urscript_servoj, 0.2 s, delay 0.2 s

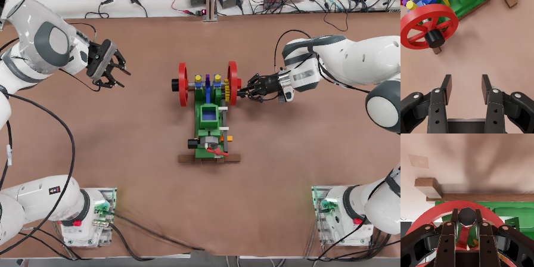R joints 31 28 -6 -125 96 130 35, 479 -141 73, 1 83 -56, -100 1 -1, 24. L joints 16 -21 -28 -139 -41 118 131, 423 320 300, -1 -42 -91, -86 47 -21, 43. Camera -47 30 1042, 33 2 -94, -1 -100 -3
servoj([0.5473, 0.4837, -0.1100, -2.1737, 1.6720, 2.2695, 0.6095]) # right
rq_move(185) # right
servoj([0.2846, -0.3714, -0.4828, -2.4228, -0.7114, 2.0558, 2.2823]) # left
rq_move(129) # left

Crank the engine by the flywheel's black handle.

servoj([0.5541, 0.4349, -0.1028, -2.2332, 1.6807, 2.2752, 0.5971]) # right
rq_move(254) # right
rq_move(130) # left
